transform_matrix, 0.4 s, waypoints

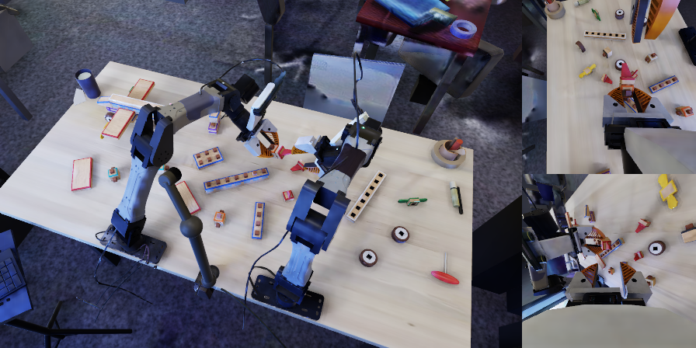R 337 -177 205, 19 74 -65, -5 -65 -76, 58. L 391 -69 139, -10 -73 -68, -98 20 -7, 31. Camera -246 -248 1037, 51 17 -85, 32 -95 0
right matrix: 0.981 -0.049 0.187 0.337 -0.173 -0.651 0.739 -0.177 0.086 -0.757 -0.648 0.205; gripper: 0.058
left matrix: -0.186 -0.978 -0.099 0.391 -0.658 0.199 -0.727 -0.069 0.730 -0.070 -0.680 0.139; gripper: 0.031

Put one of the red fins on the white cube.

right matrix: 0.968 0.011 0.252 0.358 -0.209 -0.523 0.826 -0.167 0.140 -0.852 -0.504 0.209
left matrix: -0.259 -0.964 -0.066 0.394 -0.605 0.215 -0.767 -0.075 0.753 -0.159 -0.639 0.169; gripper: 0.000
